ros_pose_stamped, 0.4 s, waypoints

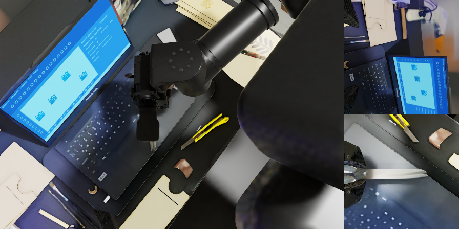R 315 -1 76, -1 1 -100, 78 63 -1, 23. L 262 326 203, 78 -23 -58, -26 -96 3, 95. Camera 138 134 1007, 13 -16 -98, -77 -64 0
right_pose: {position: {x: 0.3151, y: -0.0006, z: 0.0761}, orientation: {x: -0.431, y: -0.902, z: 0.000, w: 0.006}}
right_gripper: {position: 0.0233}
left_pose: {position: {x: 0.2624, y: 0.3265, z: 0.2033}, orientation: {x: 0.882, y: -0.112, z: 0.452, w: 0.072}}
left_gripper: {position: 0.0946}

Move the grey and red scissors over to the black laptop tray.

right_pose: {position: {x: 0.3267, y: 0.0168, z: 0.0701}, orientation: {x: -0.408, y: -0.913, z: 0.000, w: 0.000}}
right_gripper: {position: 0.0000}
